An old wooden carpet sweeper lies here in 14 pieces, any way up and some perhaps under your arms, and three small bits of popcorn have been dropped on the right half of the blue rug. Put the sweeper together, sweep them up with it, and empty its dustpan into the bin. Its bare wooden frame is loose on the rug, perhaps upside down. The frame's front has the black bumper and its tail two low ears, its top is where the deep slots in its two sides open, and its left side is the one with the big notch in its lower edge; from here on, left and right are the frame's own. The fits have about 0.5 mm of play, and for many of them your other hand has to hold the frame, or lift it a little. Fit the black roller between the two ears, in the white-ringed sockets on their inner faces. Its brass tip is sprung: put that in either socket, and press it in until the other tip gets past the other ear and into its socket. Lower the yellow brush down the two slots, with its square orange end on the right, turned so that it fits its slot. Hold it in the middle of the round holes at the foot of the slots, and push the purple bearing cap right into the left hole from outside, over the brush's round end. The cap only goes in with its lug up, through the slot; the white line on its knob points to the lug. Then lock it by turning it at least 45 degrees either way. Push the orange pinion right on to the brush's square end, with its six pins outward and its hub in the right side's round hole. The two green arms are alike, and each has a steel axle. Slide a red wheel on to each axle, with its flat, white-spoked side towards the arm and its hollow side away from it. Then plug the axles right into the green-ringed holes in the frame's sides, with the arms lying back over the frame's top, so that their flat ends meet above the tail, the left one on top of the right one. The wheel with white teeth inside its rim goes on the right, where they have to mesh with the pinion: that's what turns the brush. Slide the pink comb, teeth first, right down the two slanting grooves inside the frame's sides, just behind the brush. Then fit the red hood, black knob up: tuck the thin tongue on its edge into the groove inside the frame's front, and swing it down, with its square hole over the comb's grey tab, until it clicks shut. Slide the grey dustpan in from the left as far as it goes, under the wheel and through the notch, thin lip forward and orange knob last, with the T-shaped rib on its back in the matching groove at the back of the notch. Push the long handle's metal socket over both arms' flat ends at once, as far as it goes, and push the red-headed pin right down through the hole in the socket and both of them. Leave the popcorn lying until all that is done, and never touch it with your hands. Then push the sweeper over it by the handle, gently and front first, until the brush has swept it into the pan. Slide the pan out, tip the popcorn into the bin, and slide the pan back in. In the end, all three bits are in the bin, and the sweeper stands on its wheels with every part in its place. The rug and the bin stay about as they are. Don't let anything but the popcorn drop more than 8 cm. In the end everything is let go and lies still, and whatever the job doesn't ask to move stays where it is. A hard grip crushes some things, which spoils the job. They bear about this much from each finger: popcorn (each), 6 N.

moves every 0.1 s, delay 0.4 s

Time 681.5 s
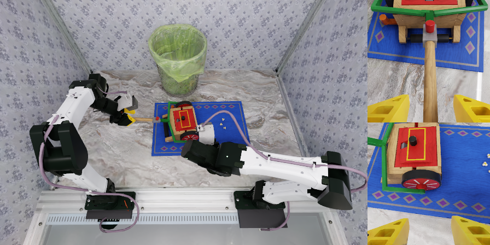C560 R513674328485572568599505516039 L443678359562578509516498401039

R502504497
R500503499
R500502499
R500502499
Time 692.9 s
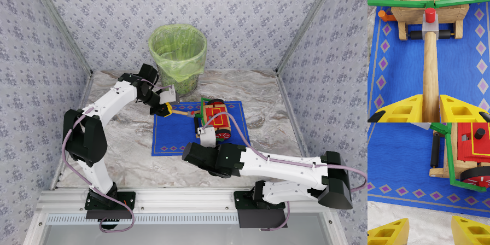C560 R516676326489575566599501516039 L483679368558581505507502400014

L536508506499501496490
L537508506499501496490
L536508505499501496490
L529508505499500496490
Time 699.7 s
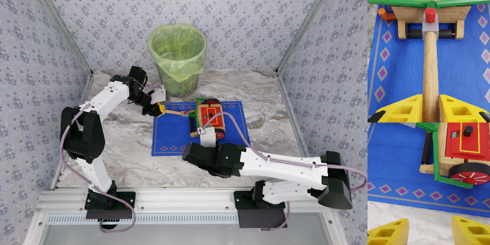C560 R516676326489575566599501516039 L474683370563577504506500400014

hold
hold
R506499508500492499500 L503501492500498500490
R512499517499485499500 L505501485500495500490
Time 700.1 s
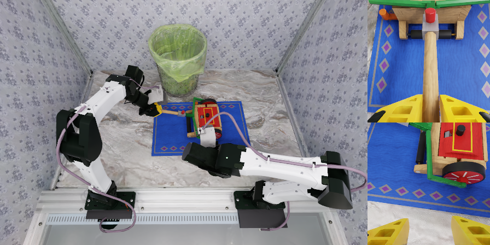C560 R516676326489575566599501516039 L471681369561579505507501400014

R515497523499478500500 L506500479500491500490
R511493523499472502500 L508497480501489499490
R502492520500467502500 L512498476500486499490
R498494519500464502500 L515500473500484498490
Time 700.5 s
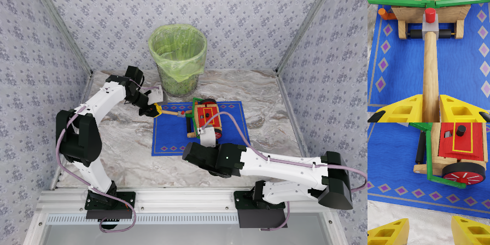C560 R517677327489575565598499519039 L471681367561579505508501400014

R495495518500462502500 L518500469499482498490
R494495518500462503500 L520500468499480498490
R492494517501461504500 L523500468499479497490
R491495518502462505500 L524501468499479496490
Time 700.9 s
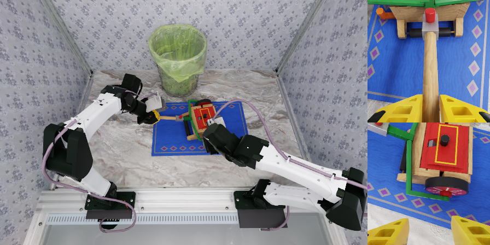C560 R527677336480577560594497535039 L470681359558580513521501402014

R489495520502462505500 L526501469498478496490
R488491522503463507500 L528501469498478496490
R486486525505464508500 L530501470498477496490
R487486525505465508500 L531501471499477496490
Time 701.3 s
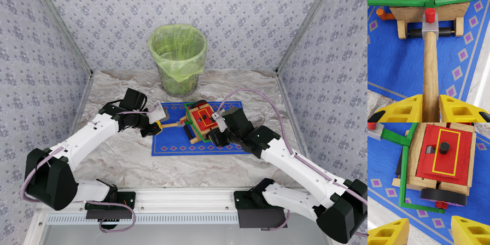C560 R532679342468581550581497558039 L473681347553581525539503408014

R489490523504466507500 L533501472499476496490
R492493521503468507500 L534502473499476495490
R494495519502469507500 L535502474499476495490
R495496518501469507500 L536502476499476495490
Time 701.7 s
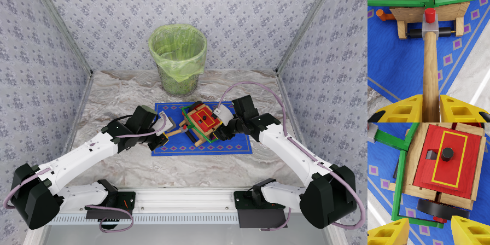C560 R534682350456582536563499578039 L479681336546581536558503418014

R496496518501470506500 L539501478499475496490
R497497517500470506500 L541500479499475496490
R495495508499478507500 L541499480499474496490
R494493499499485507500 L541500480500475496490
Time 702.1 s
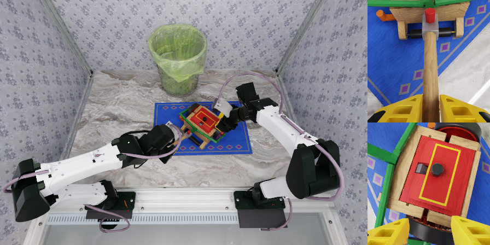C560 R535684359448582524541499591039 L487681326538580546573504432014

R493491491498491508500 L541500481500475497490
R492489493498494508500 L541501482501475497490
R492489496498496508500 L530501488501482497490
R493489497498498507500 L527502490502484498490
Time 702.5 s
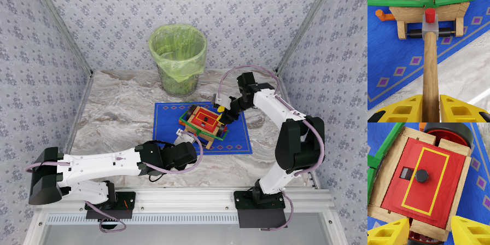C560 R536686367445583512519498598039 L497681320528580553586503450014

R494491499499499507500 L525502491502485498490
R495495498498499505500 L523502493503488499490
R497497499499500503500 L521504495504488500490
R498499500 L519504495505490500490
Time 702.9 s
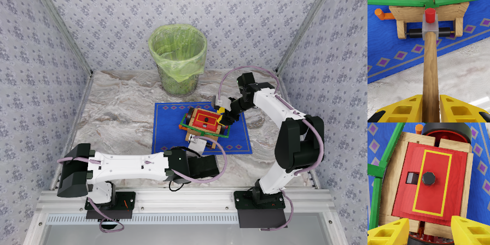C560 R535685365443582509513498599039 L507681315518581556595501468014

L519504496505491501490
L516506496506492501490
L515506497506493501490
L513506497506494501490
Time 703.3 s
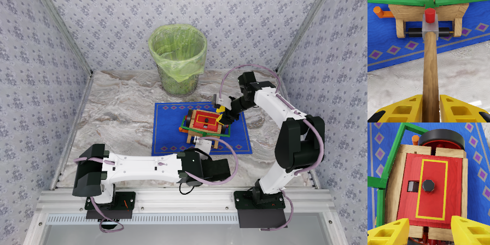C560 R534683365439579508512500599039 L513680313512582556598499479014

L511508498507496501490
L508510498508497501490
L507512498509498501490
L507514498510498501490
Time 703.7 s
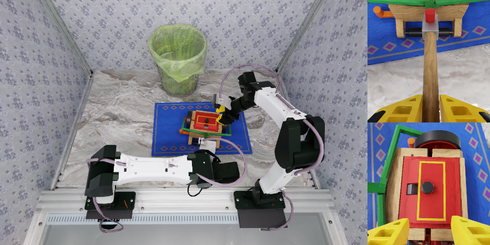C560 R534683365439579507512500599039 L517680312509582556599499486014

L506514499509499502490
L506513500509499502490
L506512502509499502490
L506511502508498502490
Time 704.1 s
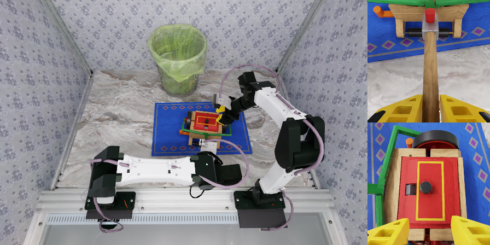C560 R534683365439579507512500599039 L517680311508581557599498488014

L506511503508498502490
L506511503508499501490
L505508503507499501490
L504505503505499500490
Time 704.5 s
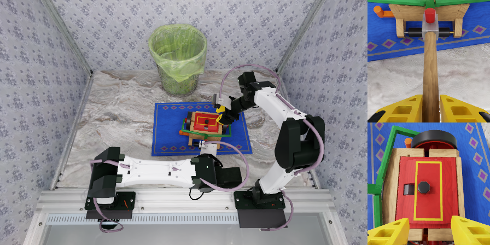C560 R534683365439579507512500599039 L517681310508581558599499488014

L504503502
L504502502
L503502501
L503502501
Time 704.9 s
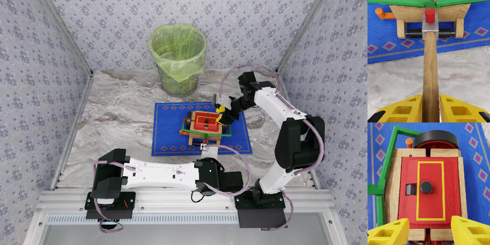C560 R534683365439579507513501599039 L518683310506578562599502488014

L502501501
L502501500
hold
hold
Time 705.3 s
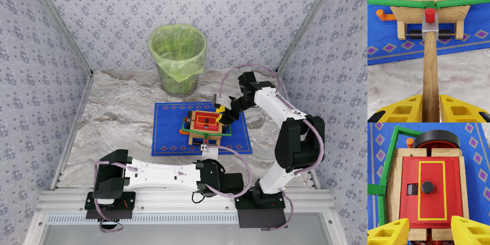C560 R534683365439579507513501599039 L518683311506576564599502489014

hold
hold
hold
hold
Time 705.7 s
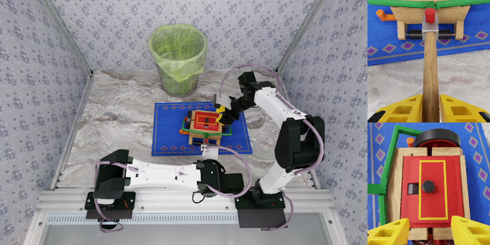C560 R534683365439579507513500599039 L518683311506576565599501490014

hold
R490508499500499500500 L501501499499501500514
R481515499 L501501499499501500506
R483514499
R481514500 L496500499499499501515
R484511504 L495499499499499501518
R484511505502500501500 L495499500500499501511
R485511504 L495498500
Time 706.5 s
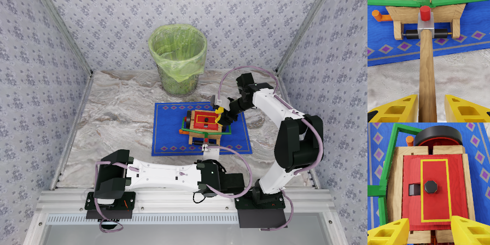C560 R532686364440579507513501599039 L519684311507576565599501488022

R488509504 L495498500
R490507503 L496498501
R492505503 L496498501
R492505502 L496498500
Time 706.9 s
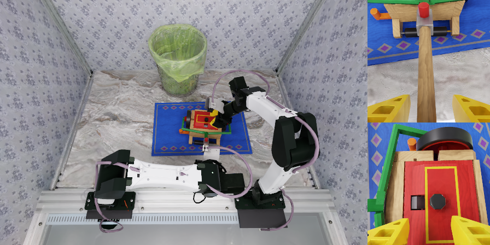C560 R528691364439579506512501599039 L520684311507576564599501488038

R491506502 L496498500
R493505501 L496498501
R494504501 L496498501
R494502501 L497498500
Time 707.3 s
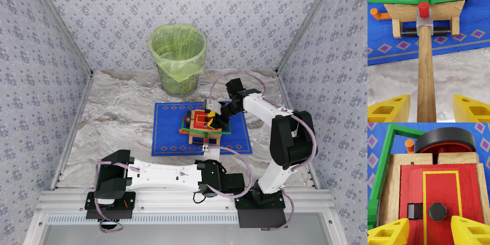C560 R525693365439579507512501599039 L520684311507576564599501488038

R495502500501500500493 L497498501
R495501500501499500493 L497498500
R496501500 L498498500
R497500500 L498498501
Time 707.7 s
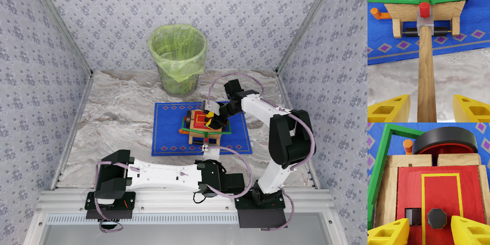C560 R524695365439579507513501599039 L520684311507576564599500489038

R497499500 L499498501
R497499500 L499498500
R497499500501499500494 L499498500
R498499500501500500494
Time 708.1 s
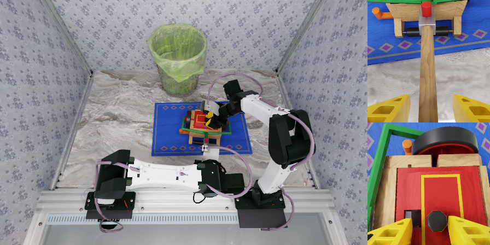C560 R524695365439579507513501599033 L519684311506576564599501489038

hold
L500498501
L500498501
hold
R500499500500500500472 L500498500
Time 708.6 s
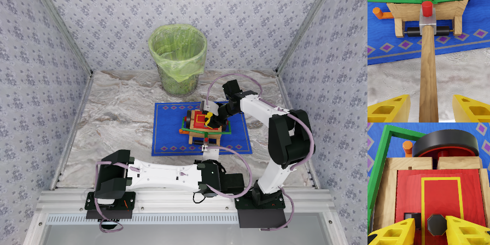C560 R523695365439579508512500599028 L519684311506576564599502489038

R500499500500500500472
R500499497499499500484
R500500496498499500484
R500500496498500500484
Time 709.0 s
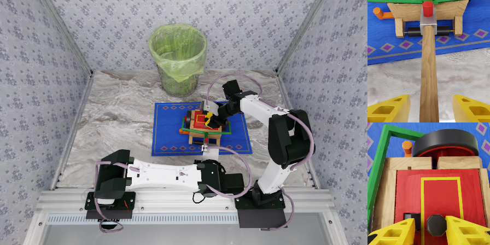C560 R523695366439579508512499599022 L519684311506576564599502489038

R500500497
R500499498
R500499498
R500499498
R500499498
R500499498
R500499498
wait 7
L500490500
L500480500
L497469503500502500500
L494460507500503499500
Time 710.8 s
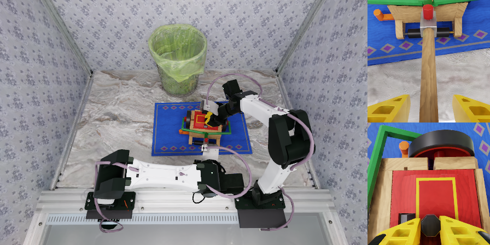C560 R523695366439579509513499599017 L519684311506576565599501489038

R500499502 L484464511501509498500
R500499502 L478470512502514498500
R500499502 L472480517502520498500
R500499502 L476485519503524496500
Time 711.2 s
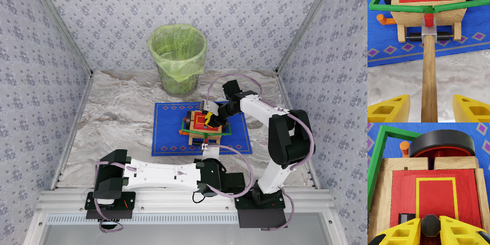C560 R523695365439579507513501599017 L518680311506576565599502488038

R500499502 L484490519502528494500
R500500502 L490490518502531493500
R500499502 L497492517502533492500
R500500502 L500493517502534491500
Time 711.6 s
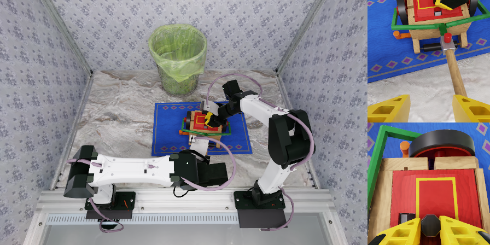C560 R523695365439579507513501599017 L506670314514574565597503477038

R500499502 L503496518503536491500
R500499502 L505497518503537490500
R500499502 L508500519504539490500
R500499502 L511500519505540489500
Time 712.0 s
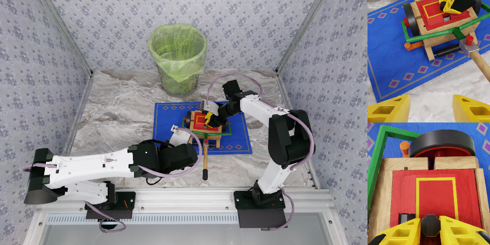C560 R523695365439579507513501599017 L493669322529573562590502456038

R500499502 L513503520506541488500
R500500502 L515504520507542486500
R500500502 L517506521507543485500
R500500502 L518510523508543485500
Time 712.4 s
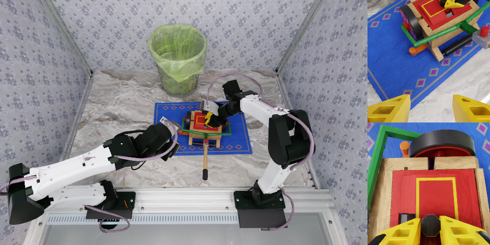C560 R523695365439579507513501599017 L484673330543574552577500437038

L521506515508536487500
R500500502 L520508514508535486500
L518508517509534486500
L515508519508530486500
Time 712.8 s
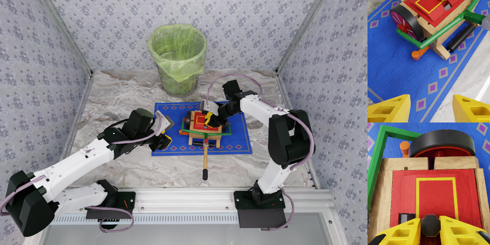C560 R523695365439579507513501599017 L480679339557572538558496419038

L514508525509528486500
L517503528511529484500
L516503530511527484500
L513510529509527484500
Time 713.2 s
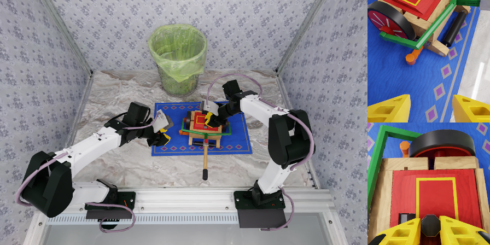C560 R523695365439579507513501599017 L479689344567571521537493407038

L512512525508526485500
L511514522506524486500
L509508511504519487500
L514505502502515487500
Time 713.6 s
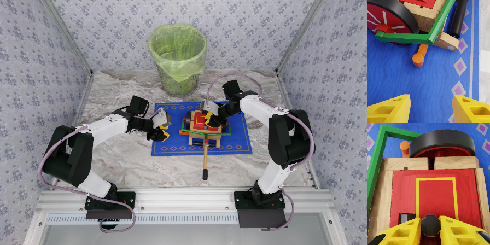C560 R523695365439579507513501599017 L479696352573568509518494402038

L519503498500512488500
L521505499499510488500
L520503500498508489500
L521502499499508489500
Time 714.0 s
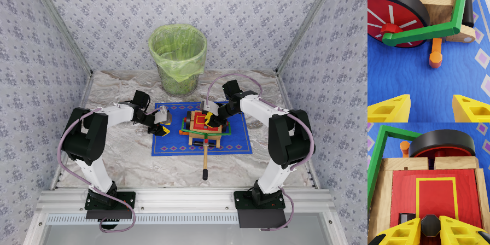C560 R523695365439579507513501599017 L480703359576565500500500400038

L522499499499507489500
L522499500500506489500
L522499501500505489500
L522499501500504489500
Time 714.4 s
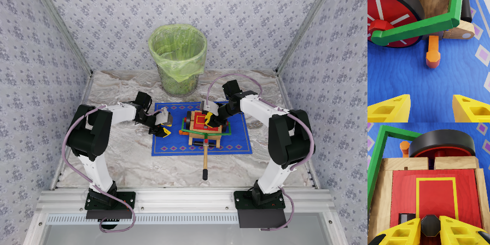C560 R523695365439579507513501599017 L481706359576565496495499400038

L521501501499504489500
L518501500498503490500
L515501499497503490500
L513500499497503491500
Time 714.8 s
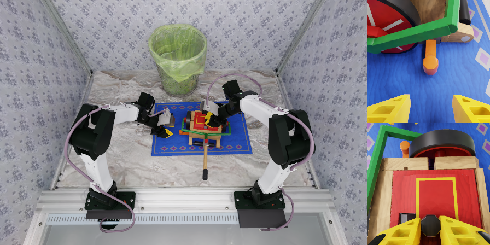C560 R523695365439579507513501599017 L484707359576564495493501400038

L512500498497503491500
L512500498497504491500
L512500498497504491500
L511498497497504491500
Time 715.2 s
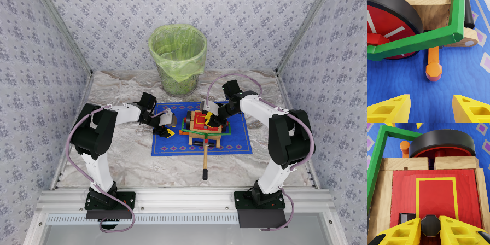C560 R523695365439579507513500599017 L486707359577564496493502400038

L510493499498503492500
L508490500500502493500
L505492501500501495500
L503495500
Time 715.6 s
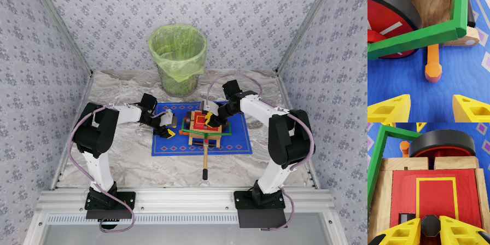C560 R523695365439579507513500599017 L486709359578563494492500400038

L501498500
hold
hold
hold
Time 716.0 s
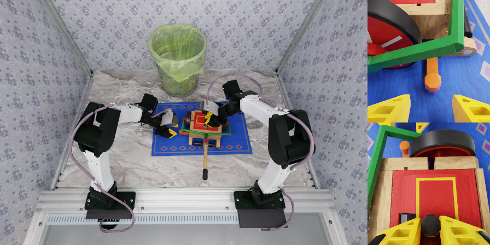C560 R523695365439579507513500599017 L489708359581557492490500400038

hold
L503504498
L507507497501500501500
L509509496
L508512497
L504514497
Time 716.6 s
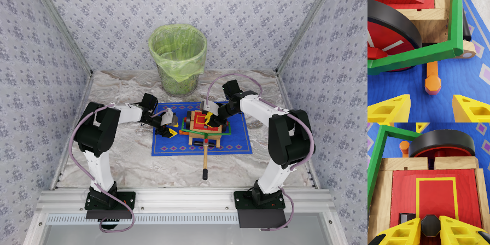C560 R523695365439579508513500599017 L489707359582557492490500400038

L503515497499498503500
L501515497499498503500
L501515497499498503500
L500516497499498504500
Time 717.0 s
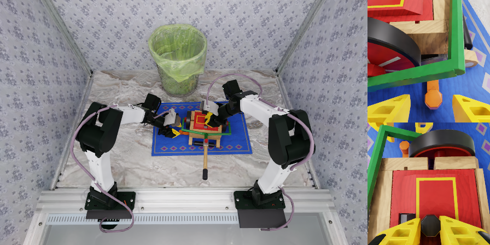C560 R523695365439579508513500599017 L493707359583555491488502401038

L498515496499498504494
L496513496500498504494
L495512497500498504500
L495512497500498504500
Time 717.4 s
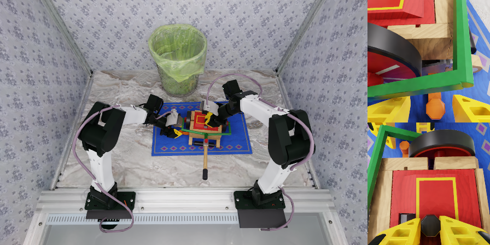C560 R523695365439579508513500599017 L495708359583554491488502401038

L495511497500498504500
L495511497500498504500
L495510498500499504494
L497506500500499503494
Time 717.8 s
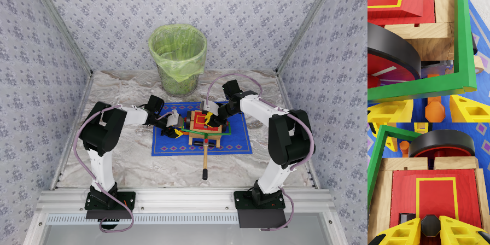C560 R523695365439579508513500599017 L496708358583554491489502401032

L498503500
L499502500
hold
hold
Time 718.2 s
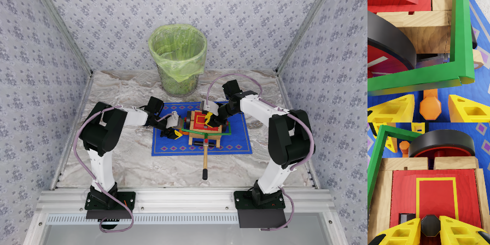C560 R523695365439579508513500599017 L495711358582557492490501401029

L500501498499500500473
L500501499499500500473
L499501499500500500485
L500500499500501499485
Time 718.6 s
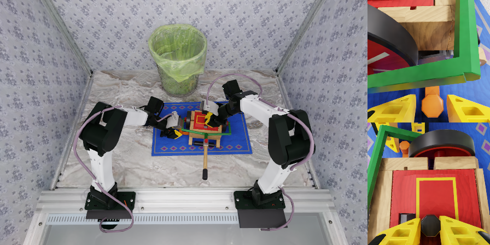C560 R523695365439579508513500599017 L495711358581558493490502400027

L500500499500501500485
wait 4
L494501501499500500490
L488501504499499500490
L482501505
L477501504
L472501504
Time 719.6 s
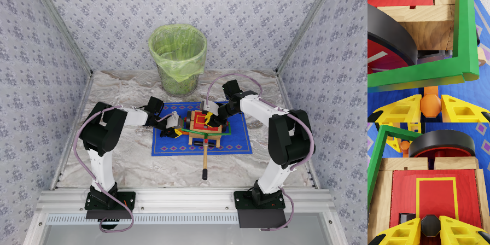C560 R523695365439579508513500599017 L495711358581558493491501400017

L470501504
L469501503
L468501503498498502490
L467501503498498502490
